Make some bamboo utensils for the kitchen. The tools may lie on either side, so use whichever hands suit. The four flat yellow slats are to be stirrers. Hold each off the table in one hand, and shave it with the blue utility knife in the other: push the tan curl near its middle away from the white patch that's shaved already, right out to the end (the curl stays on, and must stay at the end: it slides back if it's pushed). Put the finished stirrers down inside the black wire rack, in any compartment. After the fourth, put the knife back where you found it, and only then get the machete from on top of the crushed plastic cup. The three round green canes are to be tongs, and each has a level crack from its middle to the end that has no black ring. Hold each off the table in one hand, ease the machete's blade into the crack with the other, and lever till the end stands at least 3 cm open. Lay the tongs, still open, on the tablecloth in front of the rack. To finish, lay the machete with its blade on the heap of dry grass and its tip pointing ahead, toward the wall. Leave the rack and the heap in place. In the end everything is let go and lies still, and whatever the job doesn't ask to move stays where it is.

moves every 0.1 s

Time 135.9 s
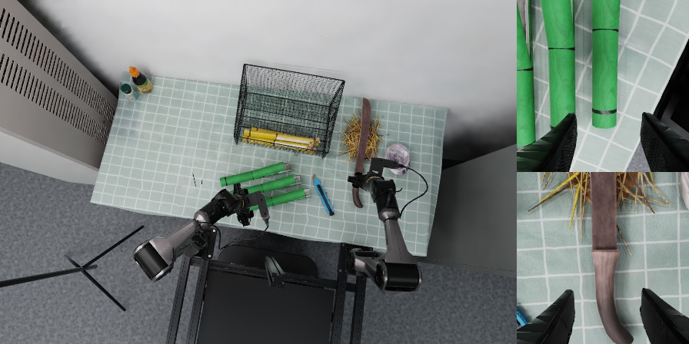C579 R593799303508595529598498480049 L488801278527596503526496404047

R500495503
R500495503
R500496502
R500497501
hold
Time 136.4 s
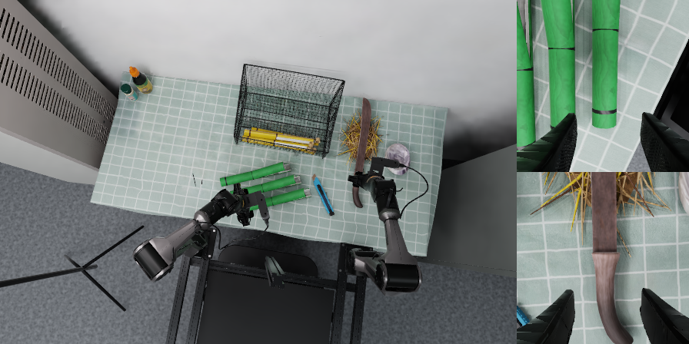C579 R593798303508595530598498480049 L488801278527596503526496404047

hold
hold
hold
hold
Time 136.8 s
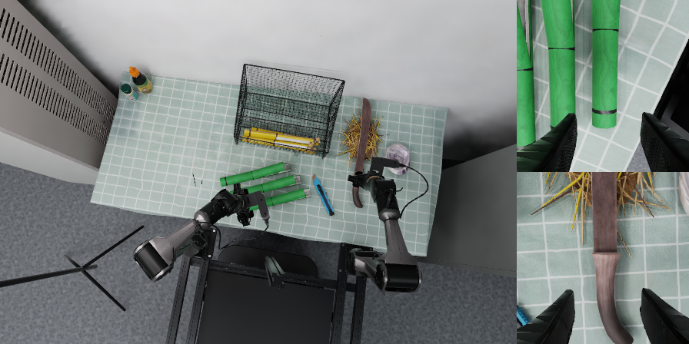C579 R593798303508595530598498480049 L488801278527596503526496404047

hold
hold
hold
hold
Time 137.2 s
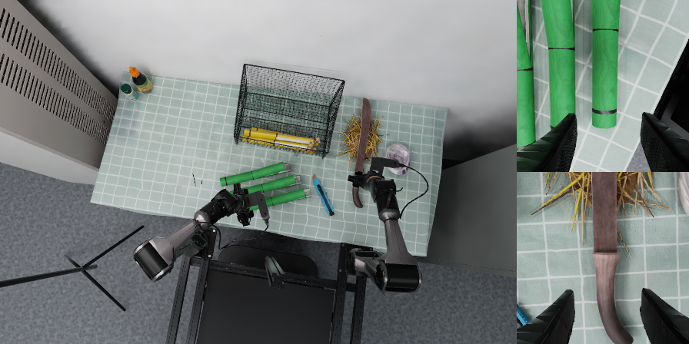C579 R593798303508595530598498480049 L488801278527596503526496404047

hold
hold
hold
hold
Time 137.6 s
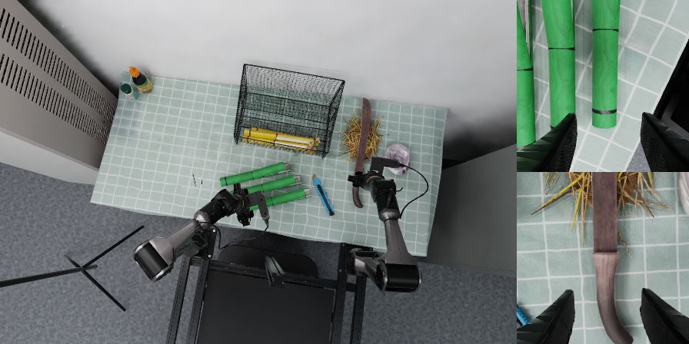C579 R593798303508595530598498481049 L488801278527596503526496404047

done
